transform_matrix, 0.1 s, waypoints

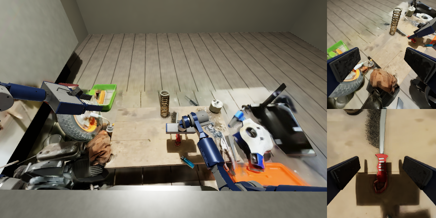R 588 -92 46, 42 0 -91, 1 -100 1, 85. L 561 312 323, 52 -46 -72, -68 -73 -3, 86. Base. Camera 118 -2 781, 67 0 -74, 0 -100 0
right matrix: 0.907 0.010 0.422 0.588 0.012 -1.000 -0.002 -0.092 0.422 0.007 -0.907 0.046; gripper: 0.085
left matrix: 0.512 -0.681 0.524 0.561 -0.507 -0.731 -0.456 0.312 0.694 -0.032 -0.720 0.323; gripper: 0.086
base: 0.000 0.000 0.000

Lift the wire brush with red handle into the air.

right matrix: 0.907 0.010 0.422 0.580 0.012 -1.000 -0.002 -0.089 0.422 0.007 -0.907 0.043; gripper: 0.086
left matrix: 0.516 -0.677 0.525 0.561 -0.505 -0.735 -0.452 0.312 0.692 -0.032 -0.722 0.323
base: -0.001 0.000 0.000
